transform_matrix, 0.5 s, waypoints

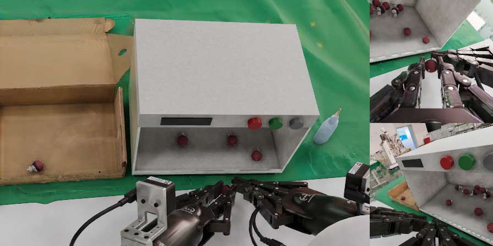R 364 -46 109, 56 71 -43, 65 -70 -30, 0. L 351 -15 117, 63 -64 -43, -47 -76 45, 18. Camera -3 193 886, 53 -17 -83, -8 -99 14
right matrix: 0.514 0.649 0.560 0.364 0.115 -0.700 0.705 -0.046 0.850 -0.298 -0.434 0.109; gripper: 0.000
left matrix: 0.617 -0.470 0.631 0.351 0.079 -0.761 -0.644 -0.015 0.783 0.447 -0.433 0.117; gripper: 0.018

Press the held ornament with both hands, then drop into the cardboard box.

right matrix: 0.516 0.655 0.552 0.362 0.115 -0.692 0.713 -0.044 0.849 -0.305 -0.433 0.110
left gripper: 0.006
